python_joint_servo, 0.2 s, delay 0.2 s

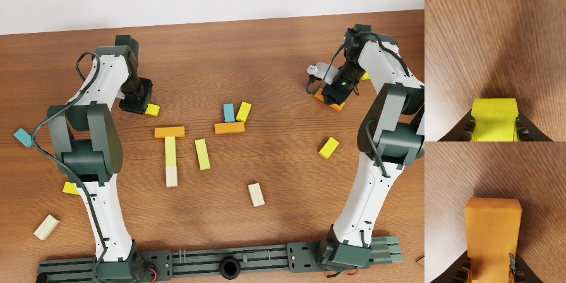R joints -13 137 110 -64 0 -61, 445 -346 16, -1 0 -100, 75 -66 -1, 28. L joints -2 135 107 -62 1 -75, 452 231 19, 1 -2 -100, 96 -29 1, 28. Camera 54 31 787, 33 -1 -94, -6 -100 -1
right.servo_j([-0.222, 2.398, 1.925, -1.117, -0.004, -1.066])
right.gripper.move(0.028)
left.servo_j([-0.034, 2.358, 1.873, -1.087, 0.012, -1.306])
left.gripper.move(0.028)

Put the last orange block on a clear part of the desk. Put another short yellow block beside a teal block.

right.servo_j([-0.147, 2.240, 1.850, -1.170, 0.036, -1.168])
right.gripper.move(0.000)
left.servo_j([-0.115, 2.276, 1.930, -1.185, -0.019, -1.263])
left.gripper.move(0.000)
